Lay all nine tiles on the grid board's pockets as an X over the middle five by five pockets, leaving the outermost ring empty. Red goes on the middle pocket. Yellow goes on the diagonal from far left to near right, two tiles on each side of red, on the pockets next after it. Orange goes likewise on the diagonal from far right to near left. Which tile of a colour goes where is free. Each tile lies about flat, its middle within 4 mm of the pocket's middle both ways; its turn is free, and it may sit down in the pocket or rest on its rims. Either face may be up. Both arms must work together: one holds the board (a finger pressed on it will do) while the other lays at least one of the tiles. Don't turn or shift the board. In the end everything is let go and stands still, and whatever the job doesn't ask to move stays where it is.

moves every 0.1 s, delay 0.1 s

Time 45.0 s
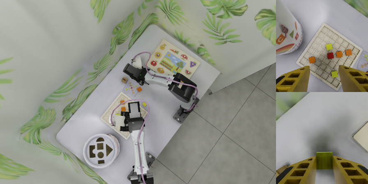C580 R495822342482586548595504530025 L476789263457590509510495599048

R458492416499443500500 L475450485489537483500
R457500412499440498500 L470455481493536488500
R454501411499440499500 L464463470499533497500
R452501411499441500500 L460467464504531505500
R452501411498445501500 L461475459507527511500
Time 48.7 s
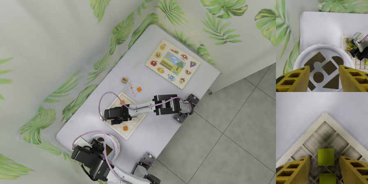C580 R460833269455589492486502599046 L442767230464590524557500582048

R538462535500485499500
R551477546501481495500
R562491551503477492500
R565496552503474492500
R565497551504473494500
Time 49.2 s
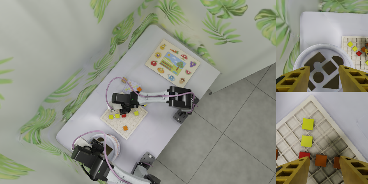C580 R475824286460590485472503596047 L442767230464590524557500582048

R562497551504473496500
R555505546504475497500
R549513542503477497500
R538518532503481499500
R529519526502484501500
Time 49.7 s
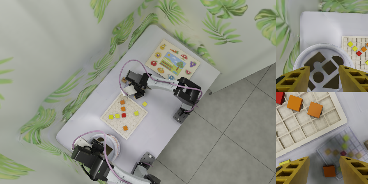C580 R497827311469593482452500587047 L443767229464590524557500582048

R518520514501488501500
R510519507500491501500
R505515501499493501500
R504511499498495501500
R504508499499498499500
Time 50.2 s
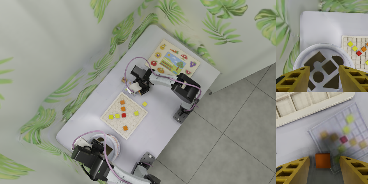C580 R501834315470594481444499583047 L443767229464590524557500582048

R506507500499499498500
R505505500
R506504500
R506503500
R506502499
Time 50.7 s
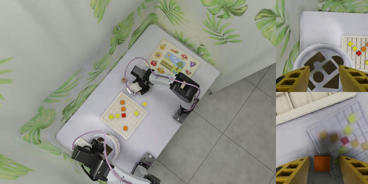C580 R501835315470593481443499582047 L443767229464590524557500582048

R506502499
R506502499
R506502499
R506502499
R504501499
R503501499
R502500499
